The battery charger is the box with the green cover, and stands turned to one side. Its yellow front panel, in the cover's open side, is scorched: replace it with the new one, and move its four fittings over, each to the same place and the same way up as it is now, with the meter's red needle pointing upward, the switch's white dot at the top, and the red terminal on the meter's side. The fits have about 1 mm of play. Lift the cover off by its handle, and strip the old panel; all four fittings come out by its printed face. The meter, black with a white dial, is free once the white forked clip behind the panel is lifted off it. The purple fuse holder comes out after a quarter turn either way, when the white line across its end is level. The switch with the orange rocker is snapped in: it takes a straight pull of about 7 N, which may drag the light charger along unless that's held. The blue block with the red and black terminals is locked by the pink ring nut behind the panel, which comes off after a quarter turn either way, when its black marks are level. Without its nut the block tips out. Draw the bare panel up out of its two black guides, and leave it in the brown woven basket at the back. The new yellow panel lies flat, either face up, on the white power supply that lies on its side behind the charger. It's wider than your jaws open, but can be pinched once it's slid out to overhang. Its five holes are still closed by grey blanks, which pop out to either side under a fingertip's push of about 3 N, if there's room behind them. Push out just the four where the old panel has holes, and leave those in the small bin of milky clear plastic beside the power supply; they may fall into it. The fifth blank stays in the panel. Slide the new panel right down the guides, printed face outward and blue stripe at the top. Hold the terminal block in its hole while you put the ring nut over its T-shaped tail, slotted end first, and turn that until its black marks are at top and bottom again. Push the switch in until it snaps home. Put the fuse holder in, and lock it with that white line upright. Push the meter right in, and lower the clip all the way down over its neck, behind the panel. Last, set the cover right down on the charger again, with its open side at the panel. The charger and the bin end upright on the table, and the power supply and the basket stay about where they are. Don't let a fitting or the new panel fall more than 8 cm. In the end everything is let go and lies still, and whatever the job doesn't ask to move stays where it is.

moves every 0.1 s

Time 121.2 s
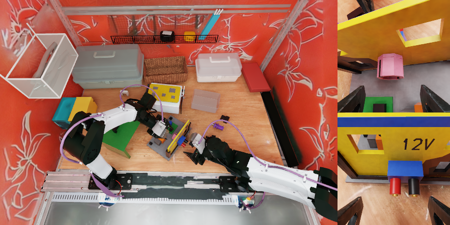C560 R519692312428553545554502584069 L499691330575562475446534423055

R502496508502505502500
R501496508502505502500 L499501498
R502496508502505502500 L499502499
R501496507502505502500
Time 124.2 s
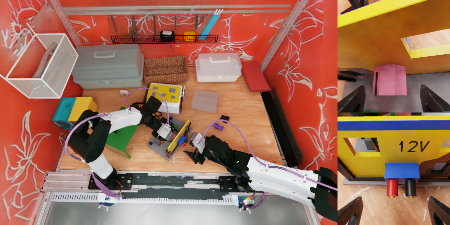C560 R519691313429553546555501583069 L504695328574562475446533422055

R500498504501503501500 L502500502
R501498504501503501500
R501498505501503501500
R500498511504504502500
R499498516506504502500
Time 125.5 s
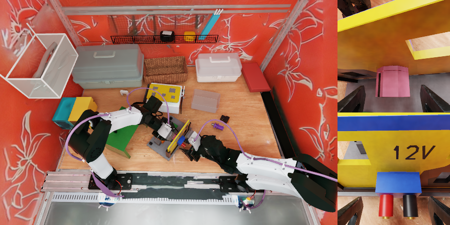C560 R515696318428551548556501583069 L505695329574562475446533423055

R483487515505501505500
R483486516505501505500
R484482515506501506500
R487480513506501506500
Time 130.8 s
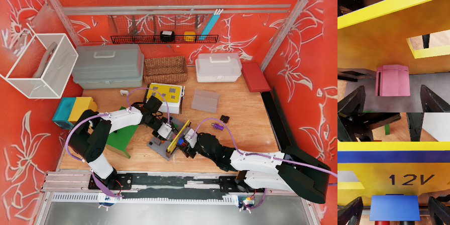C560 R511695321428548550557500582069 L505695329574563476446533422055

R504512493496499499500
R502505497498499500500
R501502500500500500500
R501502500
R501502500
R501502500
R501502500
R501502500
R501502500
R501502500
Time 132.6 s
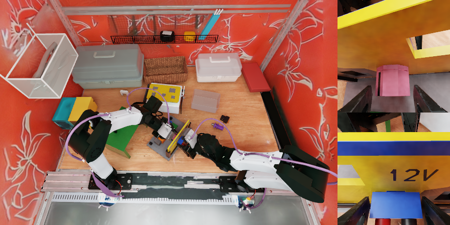C560 R511695321428548550557500582049 L504695329574563476446533422037

R502502499499500499460 L500500500500500500460
R502502499499500499460 L500499500500500500469
R501502499499500499460 L500499500500500500469
R501502499499500499460 L500499500500500500469
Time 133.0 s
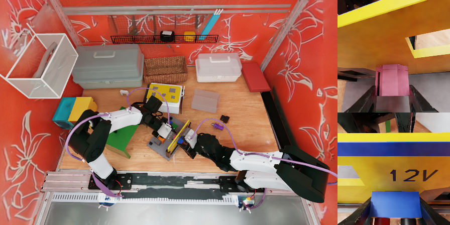C560 R511695321428548550557500582043 L504695329574563476446533422032

R501502499 L500500497491500505490
R501502499 L500500495481501510490
R501502499 L499500495474501515490
R501502499 L499500495471500517490
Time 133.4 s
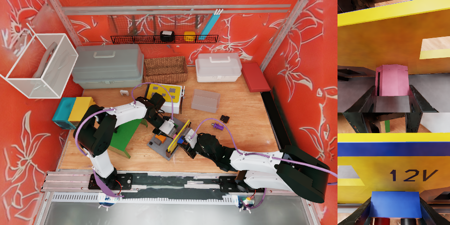C560 R511695321428548550557500582043 L505696329566566465444514419032

R501502498 L499499494471499518490
R501502498 L499499495471498518490
R500502498 L499499494479498513490
R500502498 L499499495487498507490
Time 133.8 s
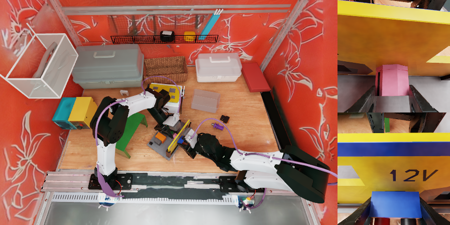C560 R511695321428548550557500582043 L504696329556566449444485419032

R500502498 L499499497496499502490
R500502498 L500499500500500500490
R500502498
R500502498
R500502499
R501502499
R501502499
R501502499
R501502499
R501502499
R501502499
R501502499
R501502499
R500502498
R500502498
R501502499 L500500500500500500525
R501502500 L500500500500500500525
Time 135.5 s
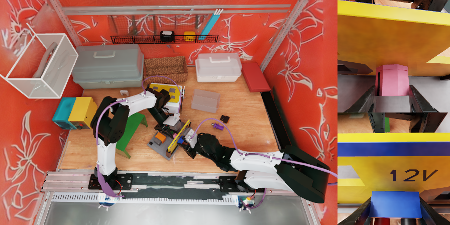C560 R511695321428548550557500582043 L505696329556566449444484418043

R501502499 L500500500500500500523
R500502498
R501502499 L499501498
R501502499 L499501498
R501502499 L493493502502501499500
R500502499 L487485505504501498500
R501502500 L482481506510501493500
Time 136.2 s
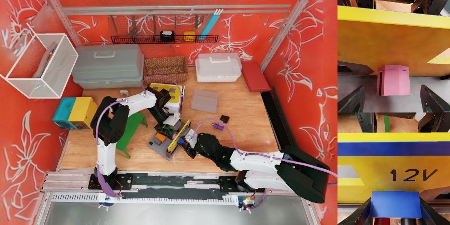C560 R511695321428548550557500582043 L504695329556566450444486419055

R501502500 L479478506515501488500
R501502499 L484482500518501485500
R500502499 L492490493518501484500
R500502499 L500497493513502487500
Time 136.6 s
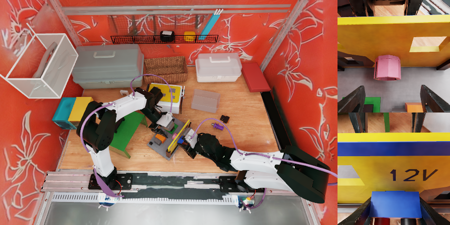C560 R511695321428548550557500582043 L499690330563566460444503417055

R500502499 L502499497508501490500
R500502499 L503499505507501494500
R500502499 L500500506506501497500
R500502499 L499500503504501498500
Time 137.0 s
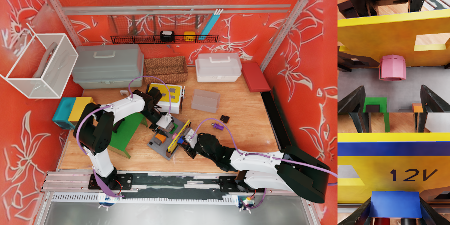C560 R511695321428548550557500582043 L501691331566566463444510418055

R501502499 L498500501503501499500
R501502500 L498500501503501499500
R501502500 L497500501503501499500
R501502499 L497500501503501499500
R500502499 L497500501
R500502499 L497500501
R500502499 L497500501
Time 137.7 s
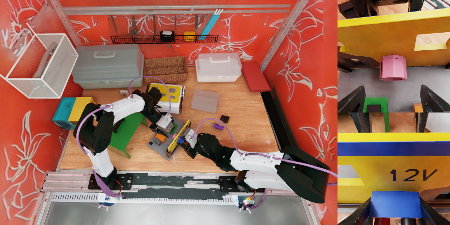C560 R511695321428548550557500582043 L501690331566566464443511418055

R501502499 L498500500
R501502499
R501502500 L498500499
R500502499 L498500499
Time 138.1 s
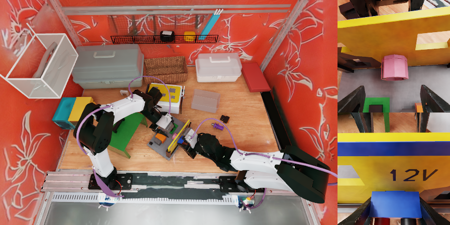C560 R511695321428548550557500582043 L501690331566566464443513419055

R501502499 L497500498
R500502499 L499508494499499503500
R501502500 L500516490497498505500
R501502499 L503519488497498504500
R501502499 L506518488496498503500
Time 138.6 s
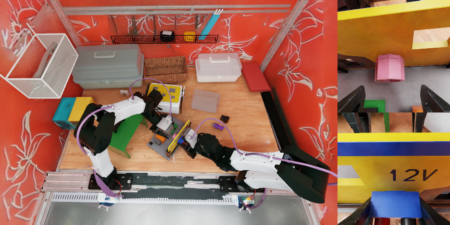C560 R511695321428548550557500582043 L501693329565567464443512419055

R500502499 L509516491498498502500
R501502499 L509515493498498502500
R501502499 L506513495498498502500
R501502499 L503511496497498503500
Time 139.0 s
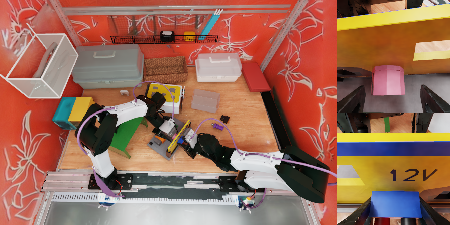C560 R511695321428548550557500582043 L504695328566566464443513419055

R501502499 L502506500498498502500
R501502499 L502503503499499501500
R501502499 L502503502
R501502499 L502503502
R501502500 L502503502
R501502500 L502503502
L502503502
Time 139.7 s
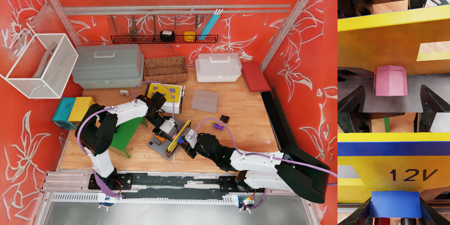C560 R511695321428548550557500582043 L504695328566566464443513419055

R500502499 L502503502
R500502499 L501502501
R500502499
R500502499
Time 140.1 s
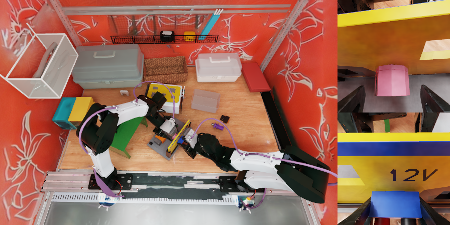C560 R511695321428548550557500582043 L505696329566566464443512419055

R500502499
R500502499
R500502499
R501502499
L500500500500500500460
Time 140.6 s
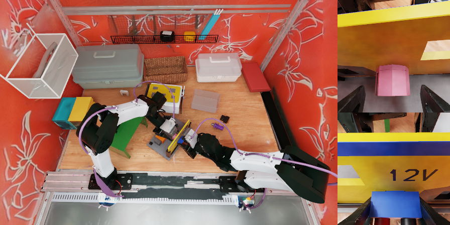C560 R511695321428548550557500582043 L505696329566566464443512418048

R501502500 L500500500500500500460
L500501500501500500460
L500501500500500500467
L500501500500500500467
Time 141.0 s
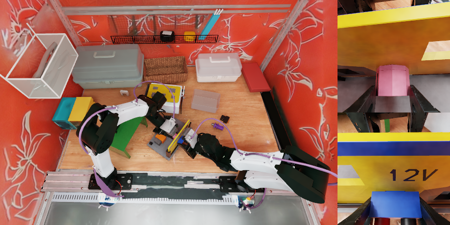C560 R511695321428548550557500582043 L505696329566566464443512418034

L500501499500500500467
L499500498491499506490
L499500497482499513490
L499500498475499518490
L499500497472499520490
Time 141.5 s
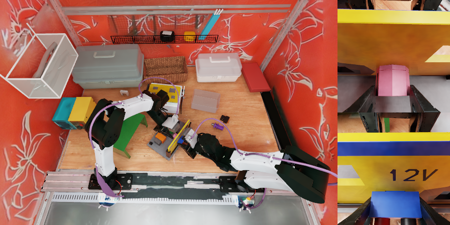C560 R511695321428548550557500582043 L505696329558567453444490418034

L499499497472499520490
L499499497473499520490
L499499497482499513490
L499499497490499507490
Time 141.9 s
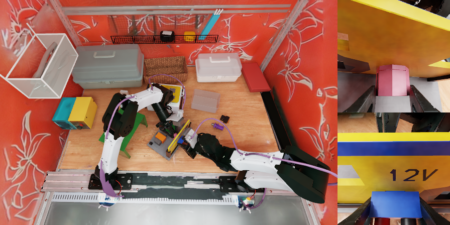C560 R511695321428548550557500582043 L504696328546563437449461424034

L499500498498500501490
L501501500500501499490
hold
hold
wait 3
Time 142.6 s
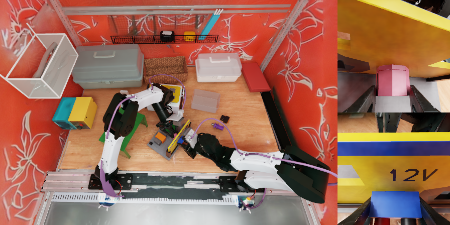C560 R511695321428548550557500582043 L504696328545562436449460424034

L498499502499500497490
L496497504498499495490
L491499507498500496490
L487500507498500498490
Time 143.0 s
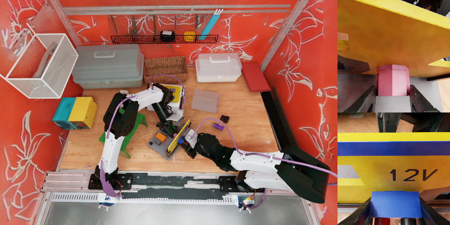C560 R511695321428548550557500582043 L504697329546561436447461425034

L488500506
L489500505
L492500503
L494500502
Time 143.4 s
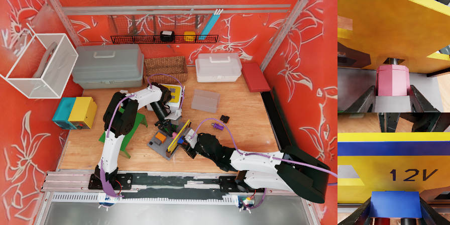C560 R511695321428548550557500582043 L503697330547560435446461425034

L495500501
L495500501
L495500501
L495500501
L495500501
L495500501
L495500501
L497499499
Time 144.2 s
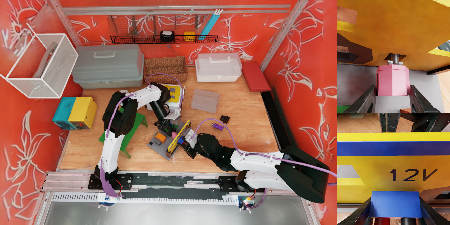C560 R511695321428548550557500582043 L502697331547561436447461424034

L498499498
L499498497
L499498497
L499498497
L499498497
L499498497
L499498497
L499498497
L499498497
L499499498
L499499498
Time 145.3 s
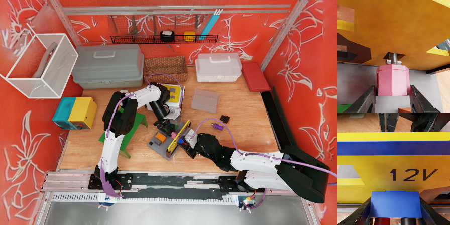C560 R511695321428548550557500582043 L502697330547560435447461425034

hold
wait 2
R501501499499501500490 L491497500501501501490
R502501497 L481496502503502501490
R502501497498504500490 L483480505511500494490
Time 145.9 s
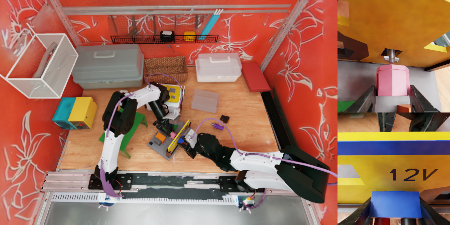C560 R511695321428548550557500582043 L500697331546561435447461425034

R503501496498506500490 L487464507518499486490
R504501495498509500490 L493443506521499483490
R505501496499511499490 L499429508523500482490
R505501496499513500490 L488438518515488487490
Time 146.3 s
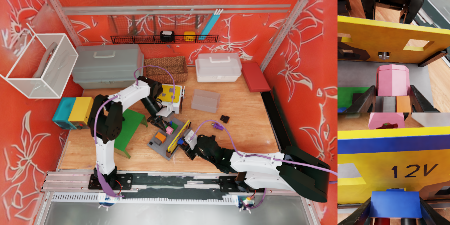C560 R511696320432550553562500579043 L496682333554566447444481419034

R504501497500514501490 L475448528506474492490
R503498501500512503490 L459465539499460494490
R504497504500509503490 L450477542495452494490
R504497504500506502490 L450488544495449492490
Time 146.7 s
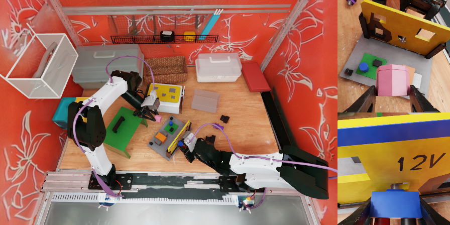C560 R511697318435550557567501574043 L480673343570566472476484404034

R503497504501505502490 L453492549497448491490
R503497503501504501490 L452494554499447493490
R503497503501504501490 L450494559501446495490
R503497503501504501490 L448492562502445494490
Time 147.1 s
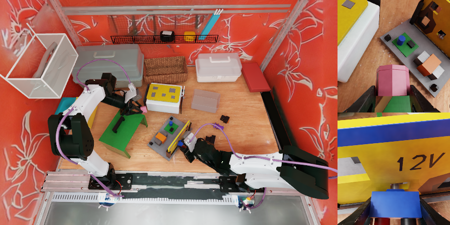C560 R511697318435550558567501574043 L462674356576564508528479406034

R503497503501504502490 L446491563502445494490
R502496504501504502490 L443490564503444494490
R503497503501504501490 L440489565503444495490
R503497503501504501490 L437491566503443496490
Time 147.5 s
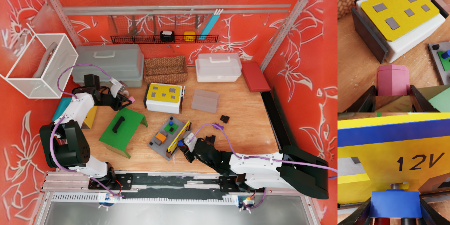C560 R511697318435550558567502574043 L444676369564564543571474434034

R503497503501504501490 L434492567503442497490
R503496503501504501490 L430486568505442497490
R502496504501504501490 L427480569507441497490
R502496504501504502490 L427485570506441497490
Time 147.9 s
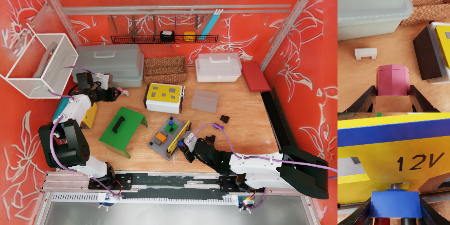C560 R511697318435550558567502574043 L427677383535567566594472479034

R502496504501504502490 L427488571506440498490
R502496504501504502490 L434511560507447499490
R503497503501504501490 L442535546508454500490
R503497503501504501490 L459547529509468500490
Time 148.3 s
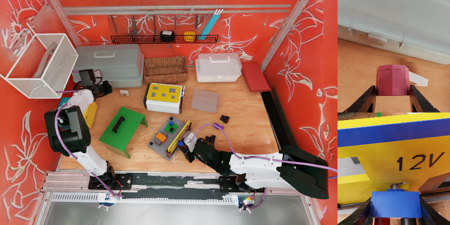C560 R511697318435550558568502574043 L410687396502571570593473525034

R503497503501503501490 L474550519510479501490
R503497504501503501490 L484534516512488501490
R503497504501503501490 L489517520515492502490
R503497503501503501490 L490505522516494502490
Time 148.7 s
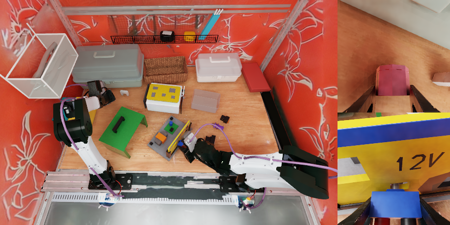C560 R511697318435550558568502574043 L407705395495573568590473535034

R502497503501503501490 L492503520515495503490
R503497503501503501490 L493503516513496502490
R503497503501503501490 L494506512511497502490
R503497503501503501490 L495505508508497501490
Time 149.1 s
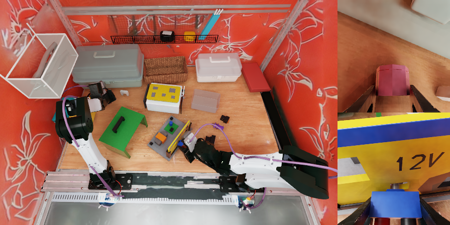C560 R511697318435550558568502574043 L406707399494567574590471533034

R503497504501503501490 L497505505506497501490
R503497504501503501490 L499501504505498500490
R503497503502503501490 L501498506505500499490
R503497503502503501490 L500498505504500499490
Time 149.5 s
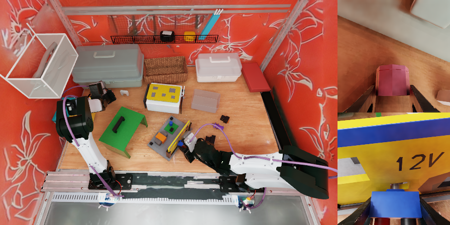C560 R511697318436550558568502573043 L406707400493566575590471533034

R503497503501503500490 L500498505504500499490
R503497504501503501490 L500498505504500499490
R503497503501503501490 L501498505504500499490
R502496504502503501490 L501498505504500499490
R502497504502503501490 L502498506504500499490
R503497504502503500490 L502498506504500499490
R503497503502503500490 L502498506504500499490
R503497503502503500490 L501498505504500499490
R503497504 L501498505504500499490
R502497504 L500498505504500499490
R502497504 L501498505504500499490
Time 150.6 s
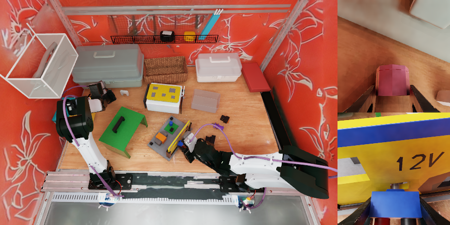C560 R511697318436550558568502573043 L406707400494565576590471533034

R503497504 L501498505504500499490
R503497504 L501498504504500499490
R503497504 L501498504504500499490
R503496505502503501490 L501498504504500499490
R504495506502503501490 L501498504503500499490
R505495507503505500490 L501498504503500499490
R506495508504506500490 L501498504503500499490
R507495510504507500490 L501498504503500499490
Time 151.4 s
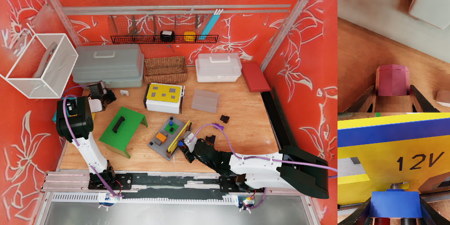C560 R511697318436550559568501573043 L406707400494565576590471532034

R509495512505508500490 L501498504503500499490
R508495511504507500490 L501498504503500500490
R507495510504507500490 L501497503503499500490
R507495508503506500490 L500498502
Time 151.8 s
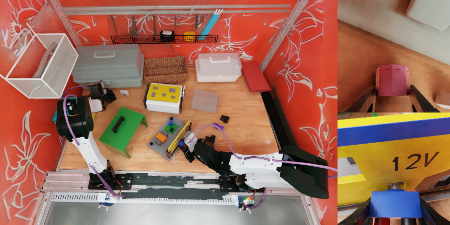C560 R512697319438550560570500572043 L406707401494564577590470532034

R508495506503505500490 L499498501
R508495503502505500490 L498498501
R509495501501504500490 L498497500
R508494500501504500490 L498498500
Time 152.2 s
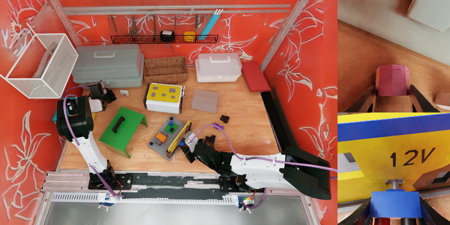C560 R513697318439551561570499571043 L406707401494564577590470532034

R508495500500504500490 L498497500
R506495501501503501490 L498498500
R504495502501503501490 L498498500
R501493503502503502490 L498498500
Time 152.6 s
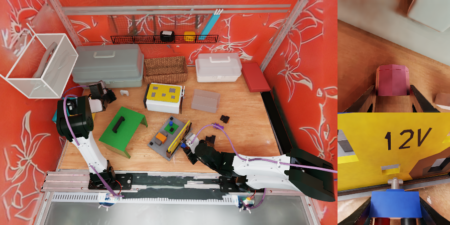C560 R516699317443557559571497571043 L406707401494564577590469532034

R497488505503503505490 L499498500
R492479508505503510490 L499498500
R489476510506503512490 L498498500
R488474510507503512490 L498498500
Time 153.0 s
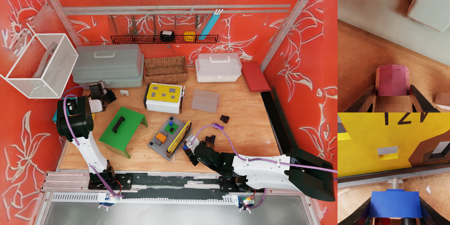C560 R518702316446561558570495571043 L406707401494563577590469532034

R488474510507502513490 L498498500
R488473510507503513490 L498497500
R488473511507503513490 L498498500
R486472510507502513490 L498498500
R487472511507503513490 L499498500
R487472511507502513490 L498498500
R500500500500500500490 L498498500
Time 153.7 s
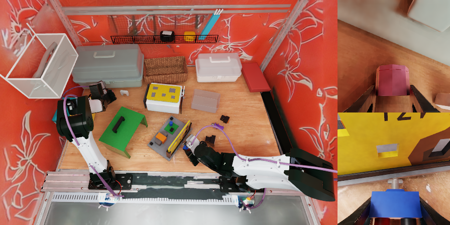C560 R519703315446561558570495571043 L406707401494563577590469532034

L498498500
R498498500 L499498500
R491488504503500507490 L499498500
R490485505504500508490 L498498500
